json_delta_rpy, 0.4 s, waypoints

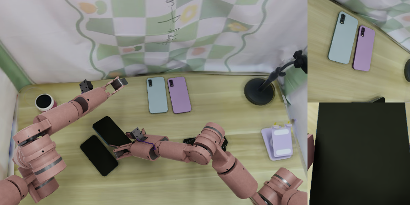R 347 113 99, 26 70 -67, 63 -65 -43, 72. L 465 109 264, 58 -38 -72, 28 -74 61, 80. Camera 144 -2 1015, 35 0 -94, 0 -100 0

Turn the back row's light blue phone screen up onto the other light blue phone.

{"right": {"position": {"x": -33.5, "y": 45.5, "z": -46.1}, "rotation": {"roll": -16.8, "pitch": -13.0, "yaw": 16.4}, "grip": 0.67}, "left": {"position": {"x": -1.1, "y": -0.7, "z": 32.4}, "rotation": {"roll": 15.4, "pitch": -5.7, "yaw": 0.3}, "grip": 1.00}}
